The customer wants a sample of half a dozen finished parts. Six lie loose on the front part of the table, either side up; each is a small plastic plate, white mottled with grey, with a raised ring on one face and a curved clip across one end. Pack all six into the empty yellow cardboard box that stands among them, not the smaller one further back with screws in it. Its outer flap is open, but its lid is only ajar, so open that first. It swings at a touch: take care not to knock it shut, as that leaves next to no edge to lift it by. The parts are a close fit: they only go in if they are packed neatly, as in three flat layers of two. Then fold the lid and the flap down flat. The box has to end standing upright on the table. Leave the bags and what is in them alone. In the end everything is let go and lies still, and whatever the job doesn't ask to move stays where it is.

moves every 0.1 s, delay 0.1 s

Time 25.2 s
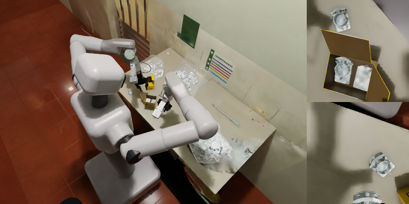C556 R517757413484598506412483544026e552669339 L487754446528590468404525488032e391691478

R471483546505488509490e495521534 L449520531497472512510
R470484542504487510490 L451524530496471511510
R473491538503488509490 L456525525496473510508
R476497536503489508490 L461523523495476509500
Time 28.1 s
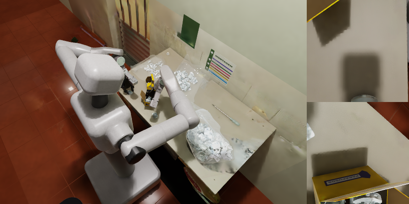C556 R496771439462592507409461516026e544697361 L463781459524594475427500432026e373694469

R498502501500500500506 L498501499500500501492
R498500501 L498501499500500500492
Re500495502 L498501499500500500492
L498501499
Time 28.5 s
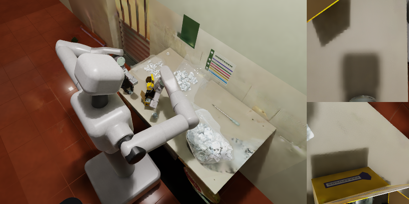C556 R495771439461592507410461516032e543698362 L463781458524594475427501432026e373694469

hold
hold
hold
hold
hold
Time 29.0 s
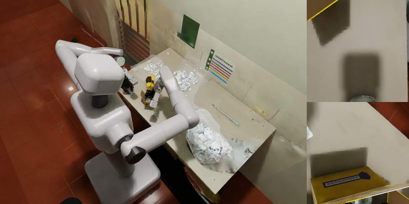C556 R495771440462592507409461516032e543697362 L463781458524594475427501432026e373694469

hold
R500497500 L499493500
R500493500 L499486500
R500479500 L507469499500502499475
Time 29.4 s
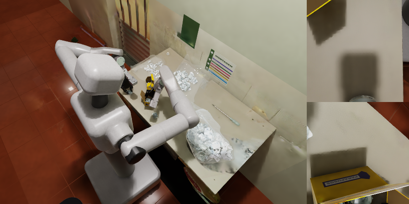C556 R495771440462592507409461516032e543696362 L462780458522594474426499432026e373694469

R501468500 L514457498501505497490
R505459497501499498500 L529451497502512492490
R507456493502498497500 L539450495501517490490
R513464481504496494500 L547452490502523489490
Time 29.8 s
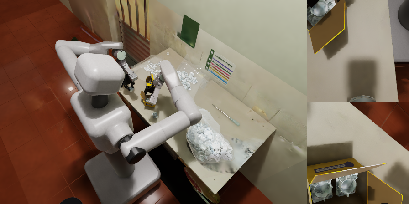C556 R495756438462592506409461515032e546686359 L470763455523593470417503444026e378693471

R517475470506495491500 L550455486503528489490
R522489459509494488500 L552468480504533491490
R524498453511493486500 L553479478506535493490
R519511456511490486500 L549491479504532495490
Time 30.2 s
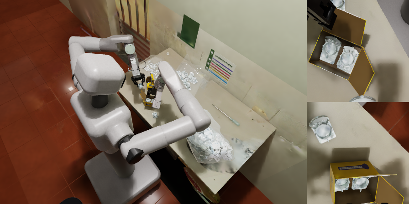C556 R504751424478596515403477502032e552682346 L489750448519592465402515486026e397692479

R512521463510488487500e513529456 L545497483503528496490
R502530474507486489510e506535474 L533500491502519497490
R498536483505484491510 L522499494501511498490
R494529490502488495508 L511498498500504499490e512485498
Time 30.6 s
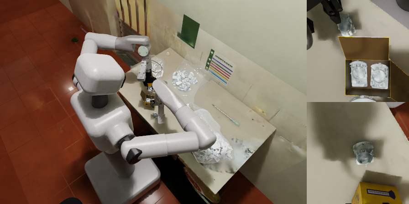C556 R509761415493596526402498480039e556690333 L502751444512592463403519515026e415688482

R494521493500493498500e500507499 L505497499e505482498
R497509498500497499500e500496501 L503496502
R500502498 L503497501
L503497500
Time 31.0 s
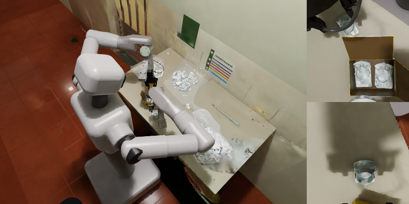C556 R507766413493596526403500475041e556694333 L502751444511592463403518516026e417685482

L502497500
L502497499
L502498499
hold
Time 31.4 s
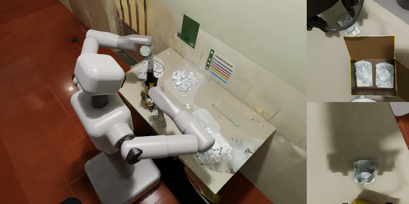C556 R507766413493596525403500475041e556694333 L503750444512592463403519516026e417685482

hold
hold
R500507500 L500504498
R500513500 L500509495
R498524499e499504504 L500522488
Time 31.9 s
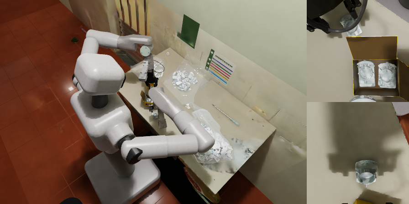C556 R508768414494596526403501474041e556695333 L504751443513592463403520516026e418685482

R498531499499499500500e499504506 L500531483e510499499
R500528500 L498534483e511498499
R498523502 L497531488
R497517502e499497510 L498525493
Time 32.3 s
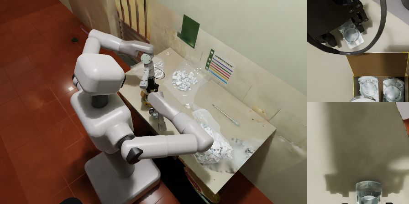C556 R508778414494596526404501474041e555696335 L505762438513592463403520516026e421685482

R497513501e499490510 L497522495
R502505502499500499475 L498516498
R502502502499500499475 L498512500
R500501501500500500482 L499507501500501501514
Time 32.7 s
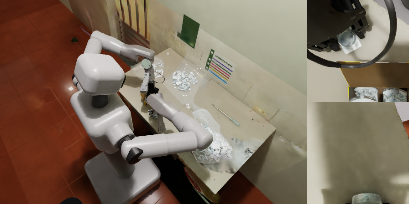C556 R507781415493597525403500474026e555695337 L505768436513592463403520516026e423687481

R500501500500500500492e500487504 L498505500500501501506e504493499
R500501500500500500492e500487504 L498503500501500501505e503492499
R501500499500499499492 L499501502
L499501500
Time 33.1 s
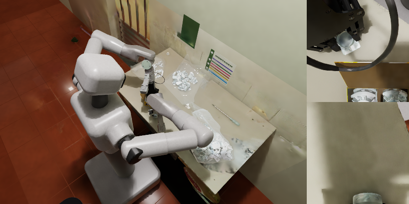C556 R507781415494597525403500474026e555692338 L505769436512592463403519516032e424686481

L498502500
hold
hold
hold
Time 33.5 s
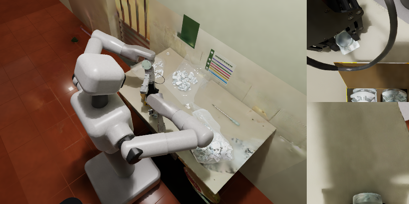C556 R507781415494597525403500474026e555692338 L505769436512592463403519517032e424685481

hold
R500493500 L500496500
R499486500 L500492500
R501469501 L500479501
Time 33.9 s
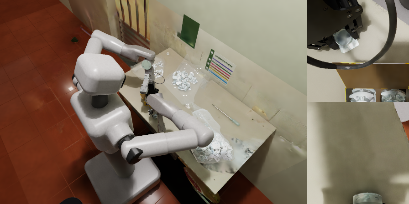C556 R507780414493597524403500474026e555690338 L504769436511592464403518517032e424685481

R501455501e500466495 L500468501
R502445496501500500490e499458489 L495463507502500499500
R502442491500501500490 L488463512503500499500
R499446503501505501490 L477472520505499499500
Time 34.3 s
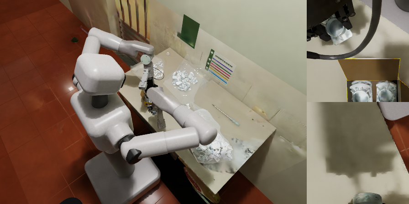C556 R505761410491597522403496475026e554677336 L501756438510593465403517517032e417681481

R496450517503507501490 L468482526506499498500e457490498
R492468540503514504490 L461497526504499494500e440504496
R490483557503520506490 L458506526501499489500
R488499554501521507490 L456512524499499491500
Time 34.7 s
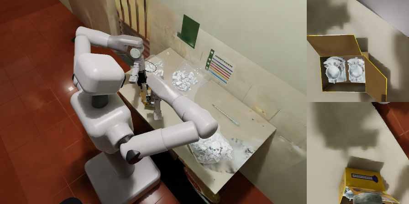C556 R502748423488596526401489495026e551668340 L486753448518594472405524519032e398682478

R487506545500520507490 L456512525500499494500
R490507530500514505490e494514525 L459511525501498495528
R493505518500508504490e498515515 L462511524500497495528
R494502509500504503490 L468509521500497497520
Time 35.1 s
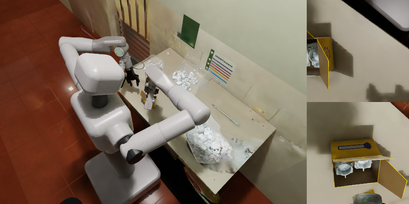C556 R498750435488595528402483514026e547668351 L471758457525593473406530518048e377691471

R498500504 L472507519501496498505
R498499502 L481504513501497498500
R499499502 L488502508
R499499502 L495500504e495497496
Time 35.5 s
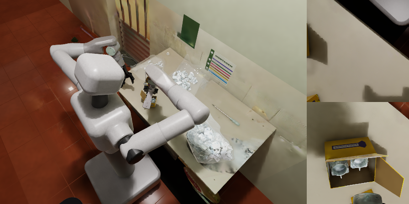C556 R497750436487595528403482517026e547670353 L462760463528593475407533515060e366697463

R499498501 L498499502e499495499
hold
hold
hold
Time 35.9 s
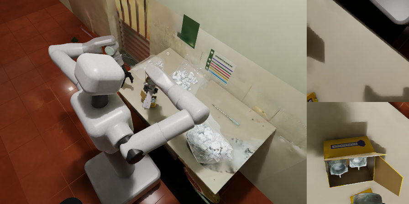C556 R497750436487595528403482517026e547670353 L460760464529593475407533515060e365696462

hold
R499505502
R499510503
R497521505
R496530507
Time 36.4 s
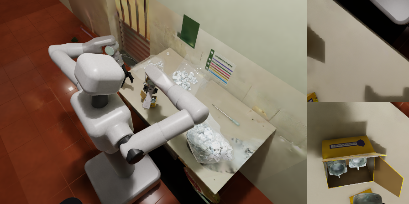C556 R497752438487595529403482517026e547672354 L461760464529592475407533515060e365696462

R495533506
R495531504e500530509
R496526502e501528505
R495522500
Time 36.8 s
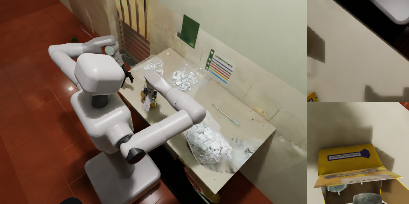C556 R496763440488595529403483517026e546679358 L461760464529592475407533515060e365696462

R497514500
R499510499
R499506499500499501514
R500504499500499501506
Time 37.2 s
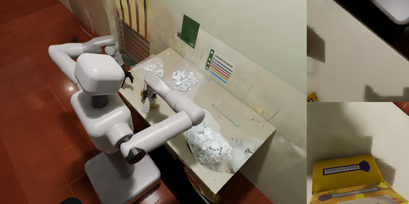C556 R495768440487595529403481516026e546684358 L461760464529592475407533515060e365696462

R501502499
R502501499
R502497499
R502493499
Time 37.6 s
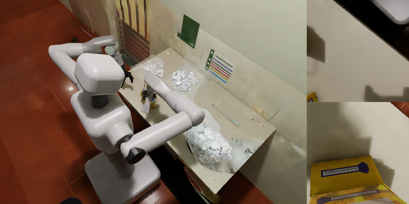C556 R494768440486595528403480516031e546684359 L461760464529592475407533515060e365696462

R504482502496500494500e494492509
R506473503492500489500e486482519
R505463507493499488518
R509459506494498488518
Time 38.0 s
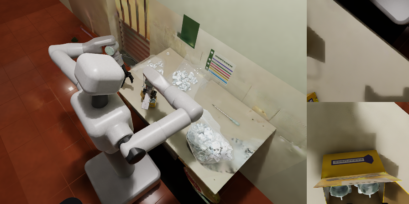C556 R496761439495598521402491518034e543680362 L461760464529592475407533515060e365696462

R508466506497498492513
R506476505500499497500
R503488502
R502495501e497489499
